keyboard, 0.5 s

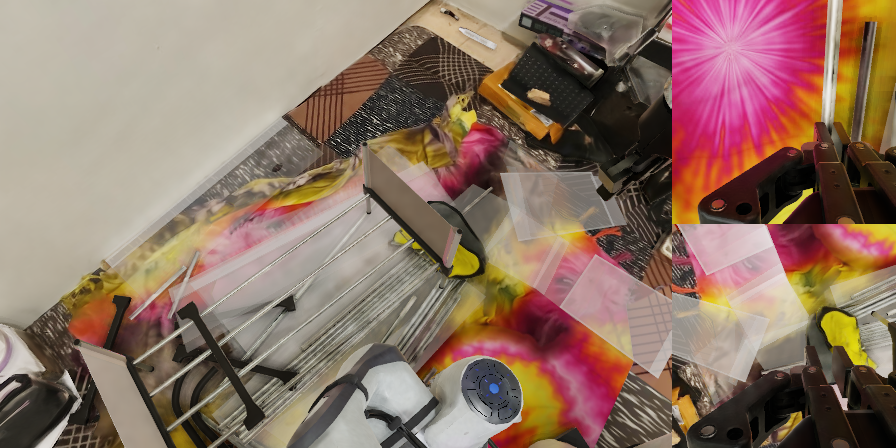R 382 509 305, 1 100 -1, -90 1 -43, 16. L 169 839 39, 0 100 -2, -74 2 67, 7. Camera 890, 0 90 44, 100 0 0

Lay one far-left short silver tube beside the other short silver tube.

L> a1 f17 x7
